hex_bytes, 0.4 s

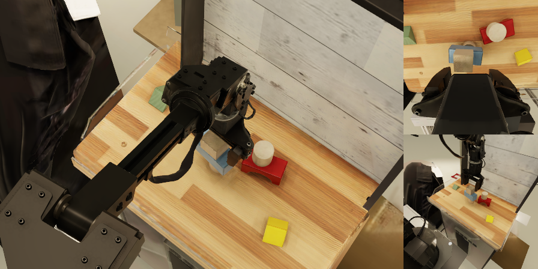R 20 737 323, -4 100 -2, 75 1 -66, 56. Camera 849, 0 91 41, 100 0 0

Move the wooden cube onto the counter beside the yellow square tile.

8107AB8777E37F2875000
